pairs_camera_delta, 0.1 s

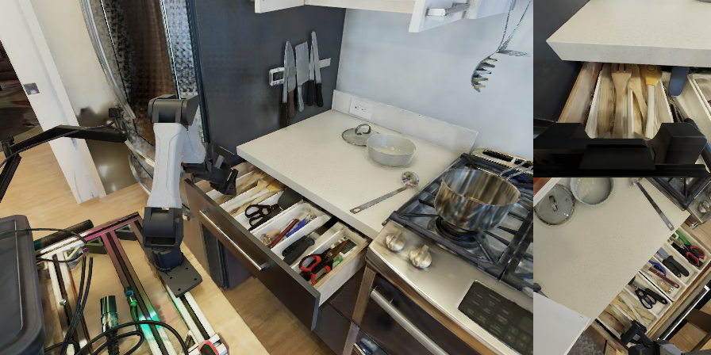R -140 54 1146, 58 22 79, 69 38 -62, 44. Camera 601, -1 -82 -57

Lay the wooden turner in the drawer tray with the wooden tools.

position x=-12 y=-67 z=-52 rotation rx=-0.2 ry=-0.6 rz=+0.9 grip=+15
